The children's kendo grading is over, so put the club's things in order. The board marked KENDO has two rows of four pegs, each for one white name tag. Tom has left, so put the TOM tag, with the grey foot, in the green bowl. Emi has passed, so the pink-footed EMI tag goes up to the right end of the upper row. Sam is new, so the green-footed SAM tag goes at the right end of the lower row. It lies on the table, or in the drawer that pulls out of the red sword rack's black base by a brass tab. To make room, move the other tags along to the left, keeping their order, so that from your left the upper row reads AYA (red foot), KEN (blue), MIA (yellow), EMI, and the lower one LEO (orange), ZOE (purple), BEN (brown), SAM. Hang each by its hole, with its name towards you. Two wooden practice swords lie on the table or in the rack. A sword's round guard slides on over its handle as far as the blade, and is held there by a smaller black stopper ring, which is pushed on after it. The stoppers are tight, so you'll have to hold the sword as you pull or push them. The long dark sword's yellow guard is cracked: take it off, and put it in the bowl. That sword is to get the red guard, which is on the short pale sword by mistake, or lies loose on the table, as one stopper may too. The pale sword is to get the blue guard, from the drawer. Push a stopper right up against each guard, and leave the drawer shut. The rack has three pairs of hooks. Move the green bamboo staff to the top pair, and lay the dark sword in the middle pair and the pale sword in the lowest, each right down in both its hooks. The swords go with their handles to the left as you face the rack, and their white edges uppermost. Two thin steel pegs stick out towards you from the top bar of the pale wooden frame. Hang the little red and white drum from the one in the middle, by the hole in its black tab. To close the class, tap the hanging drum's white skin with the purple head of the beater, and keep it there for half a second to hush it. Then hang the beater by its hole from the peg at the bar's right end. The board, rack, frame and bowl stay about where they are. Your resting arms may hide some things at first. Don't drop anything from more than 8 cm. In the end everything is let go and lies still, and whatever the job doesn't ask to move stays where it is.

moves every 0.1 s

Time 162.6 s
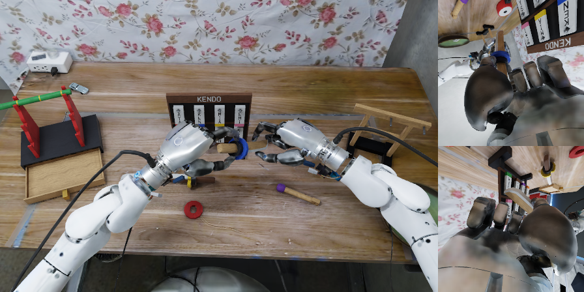C555 R524673371411545503521547415024e601646261 L508659360574556536519431570032e404659251

L503505502
R498498498 L502505501
R497498498 L501504500
R497498498 L500504500
R497498498 L500505500
R497498498 L500505500
R497498498 L500504500
R497497498 L500504500
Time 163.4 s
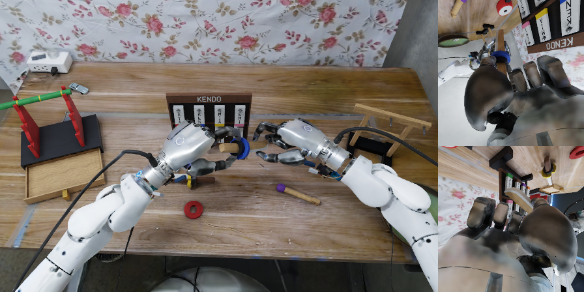C555 R525674371411546503521547414024e601646261 L509659360575556536519431570032e405660251

R497497498 L500504500500500501522
R497497498 L500504500500500501522
R497498498 L500504500499500501513
R499497500 L500506499
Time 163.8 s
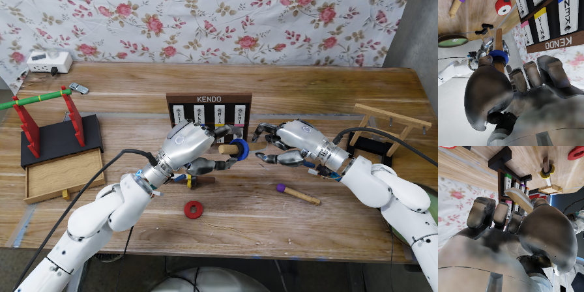C555 R524674371411546502522547415024e601646261 L509659360574556536518430569047e404659251

R499496500 L501506498
R499496500 L501505498
R499496500 L501505498
R499496500 L501505498
R499496500 L501505498
R499496500 L493496492
R499496500 L485487486
R500498501 L479481483
